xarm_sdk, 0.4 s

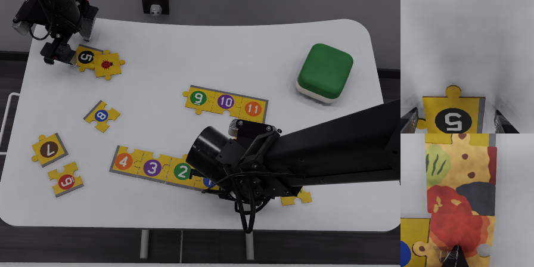R 213 -72 14, 28 -3 -96, -19 -98 -2, 0. L 495 245 17, 1 0 -100, 95 -30 1, 63. Camera -12 10 711, 42 -2 -91, 0 -100 2
right.set_servo_cartesian([212.9, -72.2, 14.3, -178.6, -16.6, -11.6])
right.set_gripper_position(0)
left.set_servo_cartesian([495.0, 245.4, 17.5, 179.2, 0.0, 72.5])
left.set_gripper_position(613)

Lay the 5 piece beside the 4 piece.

right.set_servo_cartesian([206.5, -79.4, 5.4, -179.6, -14.8, -11.8])
left.set_servo_cartesian([493.3, 246.1, 8.7, 179.8, 0.2, 72.5])
left.set_gripper_position(625)
